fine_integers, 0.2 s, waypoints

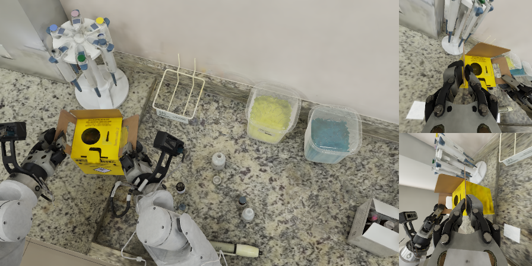R 466 223 212, 72 63 -30, 13 -55 -83, 2. L 435 379 232, 91 2 -40, 19 -90 39, 2. Camera 173 -39 1146, 37 11 -92, 28 -96 0
46586,22323,21198,-19619,3242,-9227,178,43534,37881,23220,23902,5647,15634,175

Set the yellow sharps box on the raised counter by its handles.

45222,24883,20512,-19601,2811,-8946,0,41315,40693,22353,23397,6692,15718,0
